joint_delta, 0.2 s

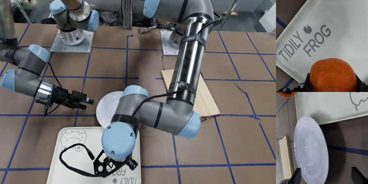R joints 73 -66 122 -130 -38 -20, 525 -173 67, 7 81 -59, -5 -59 -81, 88. L joints -108 -144 -50 -75 90 30, 745 -6 69, -1 0 -100, -73 -69 0, 68. Camera 814 17 710, -50 6 -87, 2 100 6

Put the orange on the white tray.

L500496497508500500460
